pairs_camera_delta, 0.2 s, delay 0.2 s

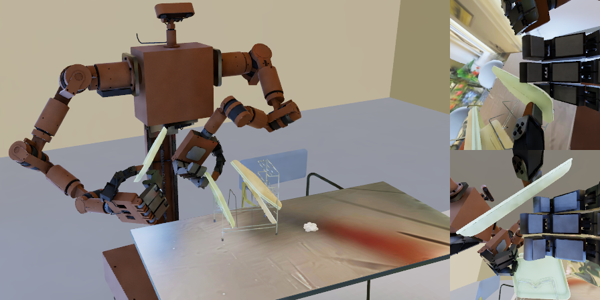R -251 66 1670, 24 -82 53, -90 -40 -20, 0, tips -140 -61 121, -117 -77 109, -70 -81 93, -52 -107 82. L -56 116 1896, 48 59 -64, -87 43 -26, 0, tips -138 71 116, -116 87 109, -68 86 95, -46 109 84. Camera 939, 0 -94 -34

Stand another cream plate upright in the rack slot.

R: position x=+0 y=-2 z=-2 rotation rx=-0.3 ry=+0.4 rz=-0.3 thumb thumb_x=+0 thumb_y=+0 thumb_z=+0 index index_x=-1 index_y=-1 index_z=+0 middle middle_x=+0 middle_y=+0 middle_z=+0 ring ring_x=-1 ring_y=-1 ring_z=+0 | L: position x=-5 y=+2 z=+7 rotation rx=+2.0 ry=+2.1 rz=-3.1 thumb thumb_x=+0 thumb_y=-1 thumb_z=+1 index index_x=+0 index_y=+0 index_z=+1 ring ring_x=+0 ring_y=+0 ring_z=+0
